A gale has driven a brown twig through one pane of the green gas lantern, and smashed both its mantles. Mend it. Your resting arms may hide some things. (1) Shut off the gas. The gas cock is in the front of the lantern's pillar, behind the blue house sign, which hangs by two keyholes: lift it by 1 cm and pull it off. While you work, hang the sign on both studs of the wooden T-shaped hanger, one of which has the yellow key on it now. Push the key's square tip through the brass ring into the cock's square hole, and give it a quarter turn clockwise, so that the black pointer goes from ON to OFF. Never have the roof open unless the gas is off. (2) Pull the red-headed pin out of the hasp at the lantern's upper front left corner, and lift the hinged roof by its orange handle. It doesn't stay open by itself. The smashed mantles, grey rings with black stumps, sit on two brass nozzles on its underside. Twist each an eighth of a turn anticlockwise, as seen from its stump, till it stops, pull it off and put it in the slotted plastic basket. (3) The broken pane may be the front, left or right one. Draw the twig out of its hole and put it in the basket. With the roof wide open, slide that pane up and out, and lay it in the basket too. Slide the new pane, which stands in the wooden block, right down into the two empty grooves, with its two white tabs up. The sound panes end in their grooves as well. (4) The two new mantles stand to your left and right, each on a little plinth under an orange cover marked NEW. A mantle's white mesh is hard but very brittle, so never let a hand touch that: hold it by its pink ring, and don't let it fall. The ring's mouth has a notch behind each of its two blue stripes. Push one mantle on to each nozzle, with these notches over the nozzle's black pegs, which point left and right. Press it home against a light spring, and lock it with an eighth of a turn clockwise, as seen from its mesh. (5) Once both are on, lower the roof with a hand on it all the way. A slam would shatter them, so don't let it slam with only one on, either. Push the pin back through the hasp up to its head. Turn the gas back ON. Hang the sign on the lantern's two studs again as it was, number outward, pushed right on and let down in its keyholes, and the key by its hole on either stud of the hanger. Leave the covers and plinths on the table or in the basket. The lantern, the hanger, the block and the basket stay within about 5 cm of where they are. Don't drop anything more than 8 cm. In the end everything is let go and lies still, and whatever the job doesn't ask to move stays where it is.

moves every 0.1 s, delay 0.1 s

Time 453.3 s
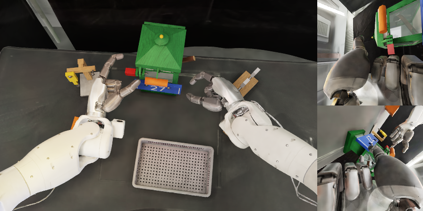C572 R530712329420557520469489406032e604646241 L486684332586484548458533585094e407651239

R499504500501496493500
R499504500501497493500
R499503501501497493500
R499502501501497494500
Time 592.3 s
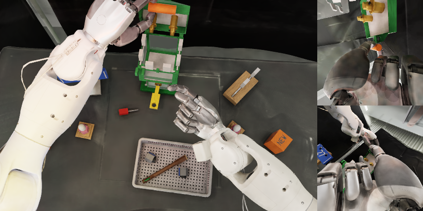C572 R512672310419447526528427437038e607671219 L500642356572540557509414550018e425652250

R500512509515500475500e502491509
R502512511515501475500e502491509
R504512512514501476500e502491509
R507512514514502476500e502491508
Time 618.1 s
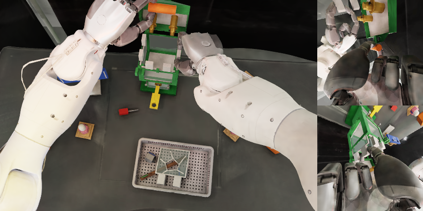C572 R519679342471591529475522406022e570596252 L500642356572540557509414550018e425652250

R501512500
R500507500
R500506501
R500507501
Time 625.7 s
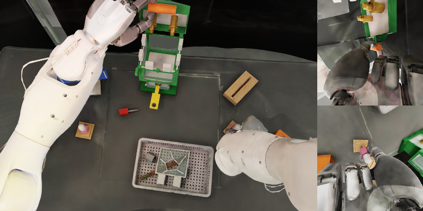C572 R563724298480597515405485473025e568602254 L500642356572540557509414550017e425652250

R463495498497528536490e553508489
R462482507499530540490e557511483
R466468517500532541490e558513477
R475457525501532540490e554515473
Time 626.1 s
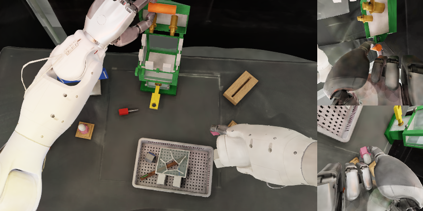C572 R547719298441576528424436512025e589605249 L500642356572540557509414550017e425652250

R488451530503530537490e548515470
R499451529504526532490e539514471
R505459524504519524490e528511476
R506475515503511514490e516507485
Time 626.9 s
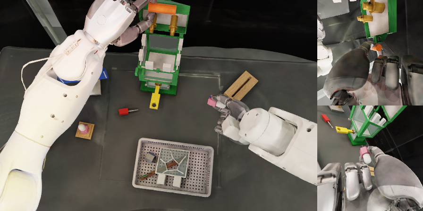C572 R542695313430533563484406531025e611612236 L500642356572540557509414550017e425652250

hold
R496498501501500502490e500501501
R484494504501500506490e498504504
R468489508502501512490e495509509
R455482512503502518490e492514512
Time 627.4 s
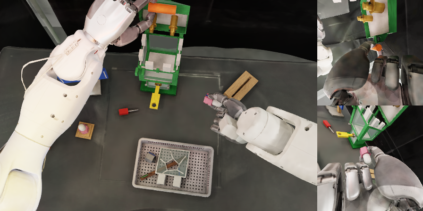C572 R537692314428527564491405530025e610614237 L500642356572540557509414550017e425652250

R446476514503503524490e490518514
R442469516503505529490e488522516
R444464517502509532490e486527516
R450461519500512534490e485531515
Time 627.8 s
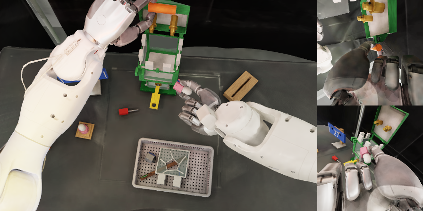C572 R518682319427501569523406525025e606620242 L500642356572540557509414550017e425652250

R461461521497515536490e484534513
R474465524494519537490e483536510
R488473525490521537490e483537507
R500484524487522535490e484537504
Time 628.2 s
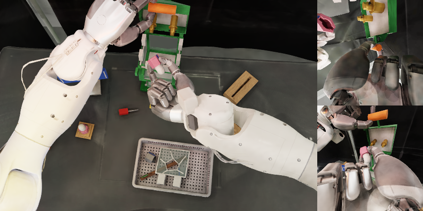C572 R501663331459469586578439515025e599636247 L500642356572540557509414550017e425652250

R510495523485523532490e484535501
R516506519483522528490e486532499
R519513514483520524490e488529497
R518516510485517519490e490524496
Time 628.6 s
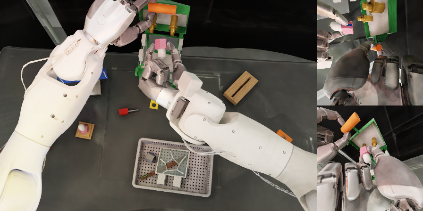C572 R506661340503483598598481494025e593650248 L500642356572540557509414550017e425652250

R513516506489512514490e492517497
R507511502493507508490e496510498
R503505500497503503490e498504499
hold
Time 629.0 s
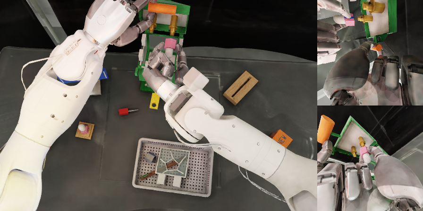C572 R511666343520499598598496480025e590656246 L500642356572540557509414550017e425652250

hold
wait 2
R500500504500499500490
R501500507
R501499507501499499490
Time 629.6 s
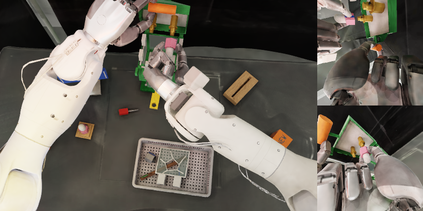C572 R512666344520499598598496480025e590656247 L500642356572540557509414550017e425652250

R500499506
R500500504e497507498
R500499503e496508498
R500501504
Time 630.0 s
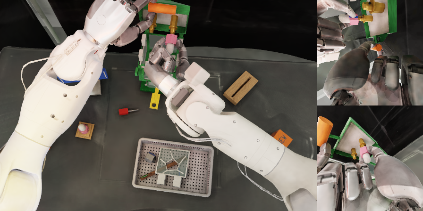C572 R512666346519498598598496481025e589657247 L500642356572540557509414550017e425652250

R500499505
R500499504
R500499503
R500499503
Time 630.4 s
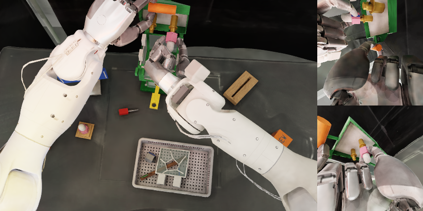C572 R512666348519498598598496481025e588658247 L500642356572540557509414550017e425652250

R501498504
R501498504e497505499
R500499503e496506498
hold
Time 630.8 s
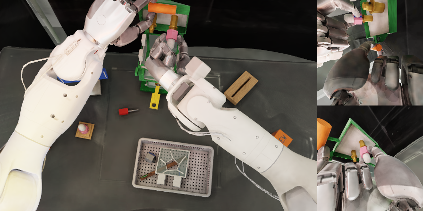C572 R512665349519498598598496481025e587658247 L500642356572540557509414550017e425652250

R500500502
R500499503
R500499504
R501499504
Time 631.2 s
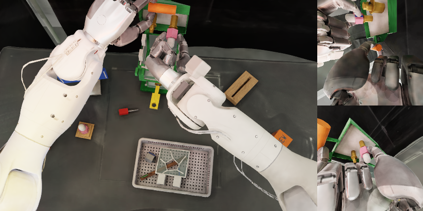C572 R512665350519498598598496481025e586659247 L500642356572540557509414550017e425652250

R501499503
R500499502
hold
hold
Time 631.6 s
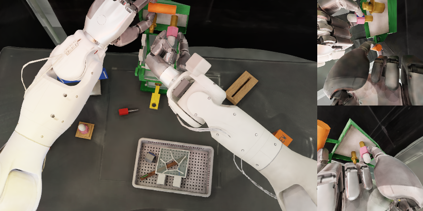C572 R513665351519498598598496481025e586659247 L500642356572540557509414550017e425652250

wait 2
R500500500501498507490
R501500500502496514490
R501500500502496516490
R501500500502497516490
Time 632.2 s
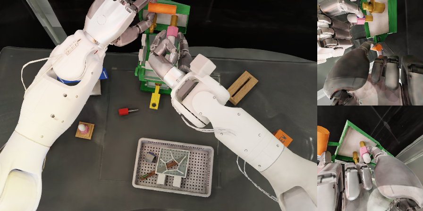C572 R513665351516499599599506484025e587660246 L500642356572540557509414550017e425652250

R500501500503497516490e495520489
R500501500503497516490e493522488
R500501500503497516490
R500501500503497516490
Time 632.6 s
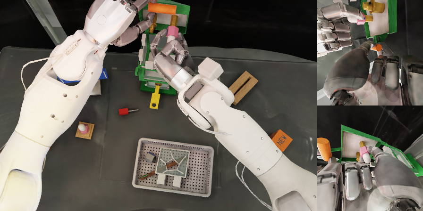C572 R513665351511498599594533490025e585668241 L500642356572540557509414550017e425652250

R500500500503497516490
R500500500502497516490e488517491
R500500500502497516490e485519490
R500501500503497517490
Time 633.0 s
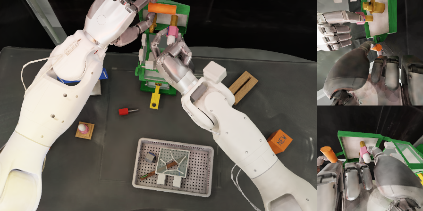C572 R514665351507497600584555496025e582673238 L500642356572540557509414550017e425652250

R500500500503497516490
R500500500503497516490
R500500500502498509490e487510495
Re491507496
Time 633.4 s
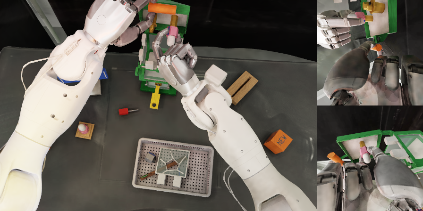C572 R514666352503494600570571502025e578677236 L500642356572540557509414550017e425652250

hold
hold
hold
R500499500500500501516
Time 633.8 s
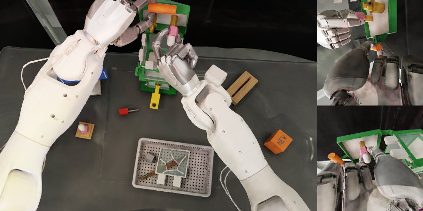C572 R514666352503494600569572502025e576679236 L500642356572540557509414550017e425652250

R500499500500500501516
R500500500500500500511
hold
hold
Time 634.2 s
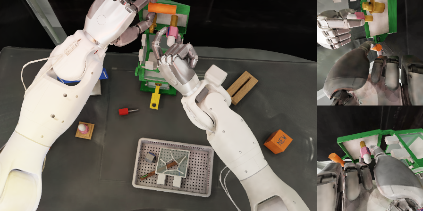C572 R514666352503494600568573502036e576679235 L500642356572540557509414550017e425652250

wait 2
R498502494
R498502489
R498504488
R498503489e496512487
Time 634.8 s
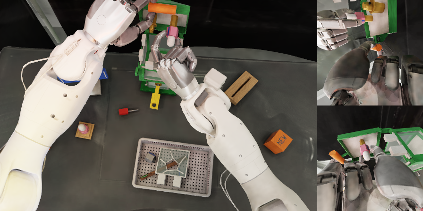C572 R514666349503494600569573502036e577680234 L500642356572540557509414550017e425652250

R499503492e493511488
R498503492
R498502492
R499502492
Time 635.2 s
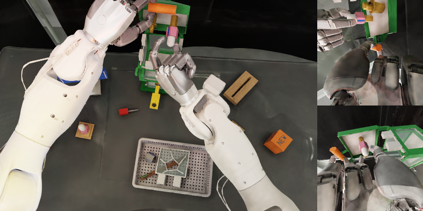C572 R513667345503494600569573502036e576684230 L500642356572540557509414550017e425652250

R499502493
R500502494
R500502494e497506493
R499502495e496506493
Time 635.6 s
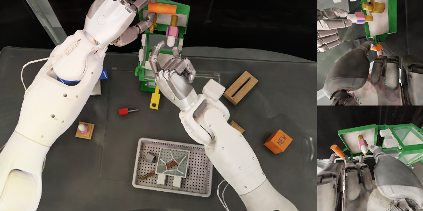C572 R513667342503494600569573502036e577685228 L500642356572540557509414550017e425652250

R498502495
R499501496
R499497494
R499493491
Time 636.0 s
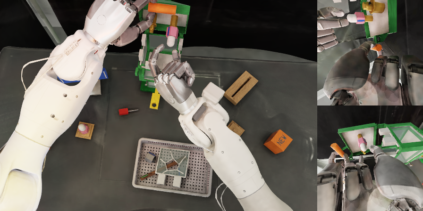C572 R512668340503494600569573502036e576686226 L500642356572540557509414550017e425652250

R500494492
R500498496
hold
hold
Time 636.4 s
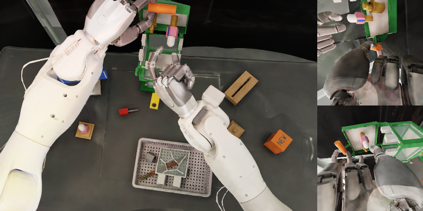C572 R512666337503494600569573502036e577687224 L500642356572540557509414550017e425652250

hold
R500500500e500500500
R500498500501501498500e500500501
R499497500503501496500e501499501
R497495499504500494500e502498502
R497494499505500492500e503497503
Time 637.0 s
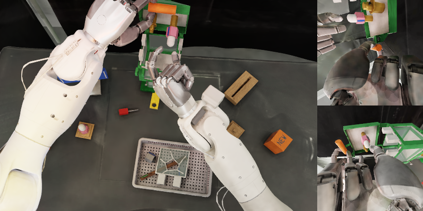C572 R511665337504491600572570504036e577687225 L500642356572540557509414550017e425652250

R496493499507500490500e504496504
R496492498508500488500e505496504
R495491498509500486500e505495505
R494491498510500485500e506494505
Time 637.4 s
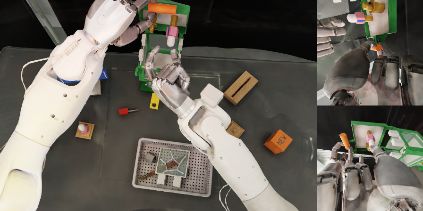C572 R510661336502480598582556510036e579685226 L500642356572540557509414550017e425652250

R494490497511500484500e506494506
R494490497512500482500e507493506
R494490497513501481500e507493506
R494490497514501480500e508492506
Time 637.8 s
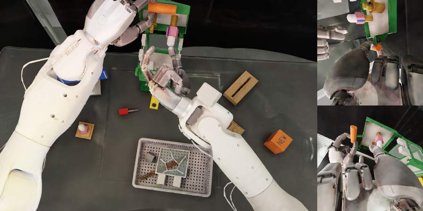C572 R507657335495463593593531517036e582682229 L500642356572540557509414550017e425652250

R494491496515501479500e508491507
R495492496516502478500e509491507
R495492497517502477500e509490507
R496492497517502477500e509490507
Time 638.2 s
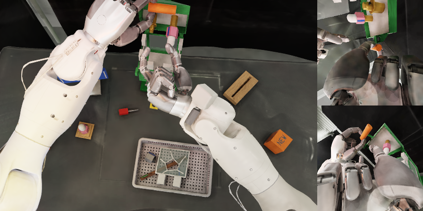C572 R504653333482446582598496518036e585679231 L500642356572540557509414550017e425652250

R496493497518503476500e509489506
R497495498519503475500e509489506
R498495498519503475500e510488506
R499495498519504475500e510488505
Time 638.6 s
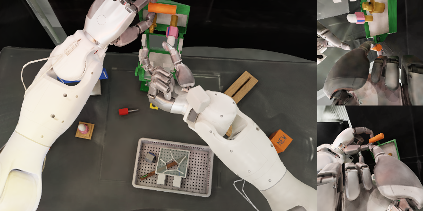C572 R501651331464435566590457507036e589674234 L500642356572540557509414550017e425652250

R501495499520504475500e510488505
R502496499520504475500e510487505
R502497499520504475500e510487504
R503496500521504475500e510487504
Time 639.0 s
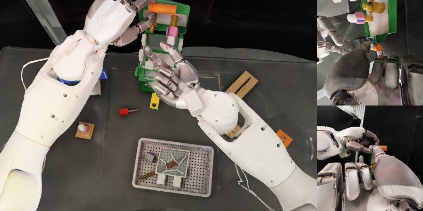C572 R501650330442435549568428484036e593669236 L500642356572540557509414550017e425652250

R505496501521504475500e510487504
R506496501521505476500e510487503
R507496501521505476500e510487502
R507496501521504476500e509487502
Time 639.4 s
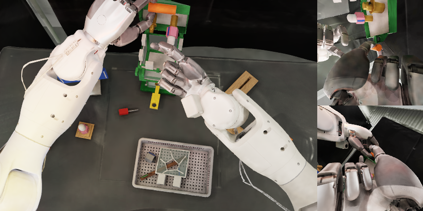C572 R503649331425444535541419459036e596664238 L500642356572540557509414550017e425652250

R508496502521504477500e509487502
R508496502521504478500e509487501
R509496502520504478500e509488500
R509496501520504479500e508488500
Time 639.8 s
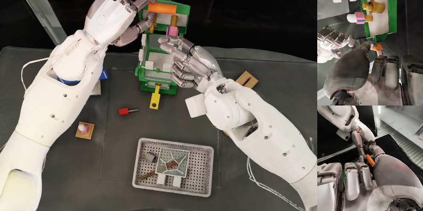C572 R506648331409466524507430429036e601658238 L500642356572540557509414550017e425652250

R509496501519503480500e508488500
R509496501519503480500e508489499
R509496501518503481500e507489499
R509496501517503482500e507490499
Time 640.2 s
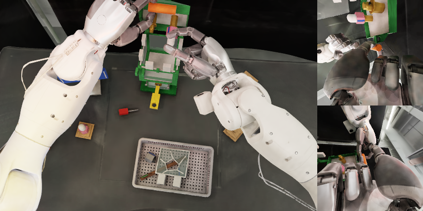C572 R510647332403486522488452413036e604654238 L500642356572540557509414550017e425652250

R509495501516503483500e506490499
R508496501515502484500e506491498
R508496501515502485500e505492498
R507497500514502486500e505492498
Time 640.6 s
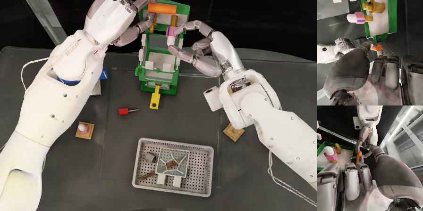C572 R514646333403507524475483405036e607649238 L500642356572540557509414550017e425652250

R507497500512502488500e505493498
R507497500511501489500e504494498
R506498500509501490500e504494498
R504498500508501491500e503495499
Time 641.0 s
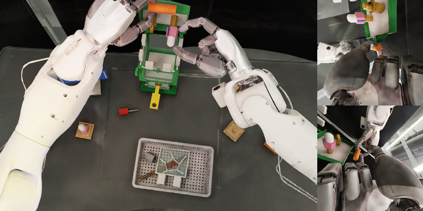C572 R517645333406520529472505404037e609646237 L500642356572540557509414550017e425652250

R504498501507501493500e502496499
R504499501505501495500e502497499
R503499500504500496500e502498499
R501499500502500497500e501499500
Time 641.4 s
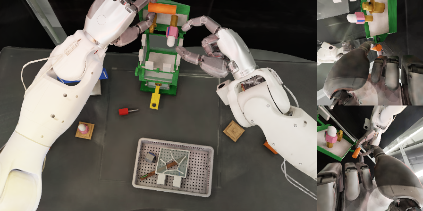C572 R519644333409526532472516405037e609645236 L500642356572540557509414550017e425652250

Re500499500
hold
hold
hold
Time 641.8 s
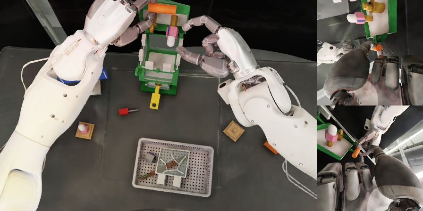C572 R519644333409527532472518406037e609644237 L500642356572540557509414550017e425652250

hold
R501501504502501499500e499499502
R502503513509504494500e495495507
R501503522518507488500e490490513
R500500526525507483500e486484518
R498496525530506479500e484480519
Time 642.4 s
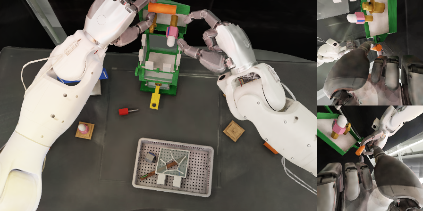C572 R520645340416531544469539413037e607641240 L500642356572540557509414550017e425652250

R496492520532503477500e483478518
R494490513530500478500e484479515
R495490507525499482500e488482511
R496493503516499488500e492488506
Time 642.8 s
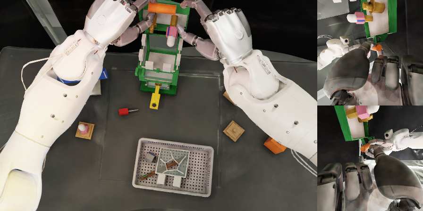C572 R519642348428532562485580442037e600633247 L500642356572540557509414550017e425652250

R498497501506499495500e497495502
hold
hold
hold
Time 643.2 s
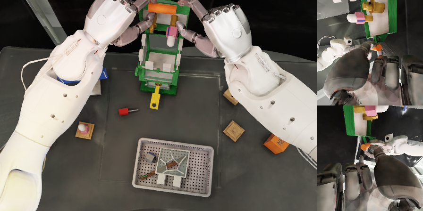C572 R518640349430531564492586450037e599631248 L500642356572540557509414550017e425652250

hold
R497501501
R495502503
R495503504
R496502504e496511501
